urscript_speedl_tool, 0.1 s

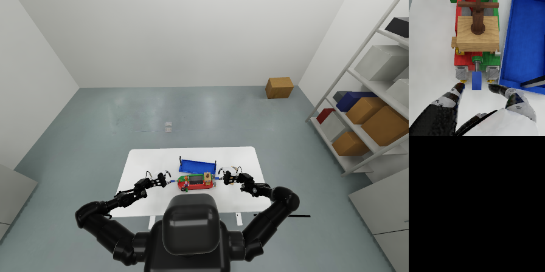R 122 1029 472, -64 76 -5, -8 0 100, 31, tips -1 123 194, 0 173 211, -15 121 160, -37 126 155, -59 132 151. L -220 1029 448, 64 76 5, -8 0 100, 31, tips 6 103 200, 7 168 213, 18 115 159, 40 119 155, 62 123 151. Camera 1141, 1 77 63, 100 -2 0

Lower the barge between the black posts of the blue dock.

speedl(in_tool([-0.017, 0.002, 0.045, 0.00, 0.00, 0.00]), a=5) # right
rq_move(177) # right
set_thumb([0.000, 0.000, 0.000]) # right
set_index([0.000, 0.000, 0.000]) # right
set_middle([0.000, 0.000, 0.000]) # right
set_ring([0.000, 0.000, 0.000]) # right
set_little([0.000, 0.000, 0.000]) # right
speedl(in_tool([0.012, 0.002, 0.034, -0.02, 0.00, 0.02]), a=5) # left
rq_move(186) # left
set_thumb([0.000, 0.000, 0.000]) # left
set_index([0.000, 0.000, 0.000]) # left
set_middle([0.000, 0.000, 0.000]) # left
set_ring([0.000, 0.000, 0.000]) # left
set_little([0.000, 0.000, 0.000]) # left
